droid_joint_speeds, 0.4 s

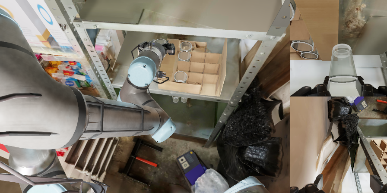R joints 44 -127 110 -95 -69 -42, 376 -370 425, 50 0 -87, 0 100 0, 87. L joints 48 -67 127 -202 -55 -23, 636 116 165, 87 -1 -50, 1 100 1, 53. Camera 72 -1 751, 46 19 -87, 20 -97 -11

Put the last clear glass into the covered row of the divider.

[0.00, 0.00, 0.00, 0.00, 0.00, 0.00, 0.00, -0.11, -0.03, -0.02, 0.14, 0.08, -0.10, 0.85]
